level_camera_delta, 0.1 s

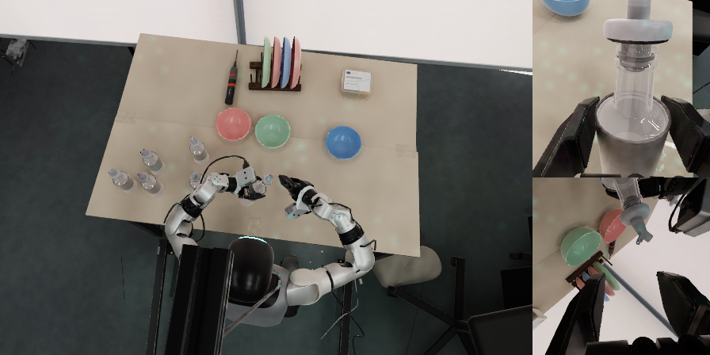R 65 1140 343, -57 50 65, -70 -72 -6, 44. L -15 1238 343, 85 53 3, 14 -17 -98, 53. Camera 1367, 0 96 29, 100 0 0

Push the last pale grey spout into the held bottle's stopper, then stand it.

R500500500500500500501 L495488501512489481489
